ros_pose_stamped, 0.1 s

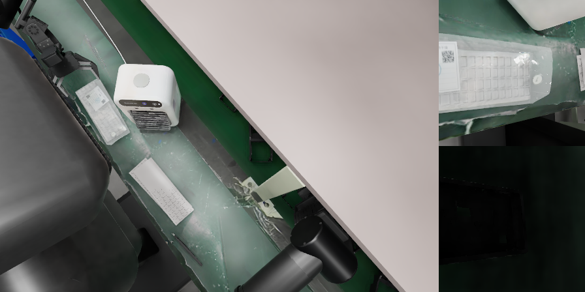R 477 -237 65, 54 15 -83, 2 -99 -16, 77. L 95 469 75, -5 -60 -80, -100 7 0, 106. Camera 191 -128 841, 17 21 -96, 78 -63 0
right_pose: {position: {x: 0.4774, y: -0.2370, z: 0.0646}, orientation: {x: -0.955, y: 0.012, z: -0.283, w: 0.082}}
right_gripper: {position: 0.0775}
left_pose: {position: {x: 0.0946, y: 0.4687, z: 0.0754}, orientation: {x: 0.646, y: -0.695, z: 0.214, w: 0.233}}
left_gripper: {position: 0.1063}

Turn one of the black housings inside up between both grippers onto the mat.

right_pose: {position: {x: 0.4763, y: -0.2354, z: 0.0705}, orientation: {x: -0.955, y: 0.011, z: -0.285, w: 0.082}}
right_gripper: {position: 0.0457}
left_pose: {position: {x: 0.0946, y: 0.4688, z: 0.0754}, orientation: {x: 0.646, y: -0.695, z: 0.214, w: 0.233}}
left_gripper: {position: 0.1065}
